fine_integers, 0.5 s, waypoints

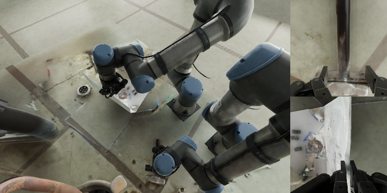R 359 -434 278, 3 -13 -99, 96 28 -1, 9. L 384 24 62, 0 0 -100, -73 68 0, 60. Camera 472 21 941, -32 -41 -86, -79 61 0
35943,-43435,27804,18148,24286,-1330,863,38423,2430,6170,12521,-28808,-71,6009

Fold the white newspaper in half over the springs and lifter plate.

23798,-46520,28237,19013,23623,-1409,0,38417,2420,6158,12518,-28791,-82,6040
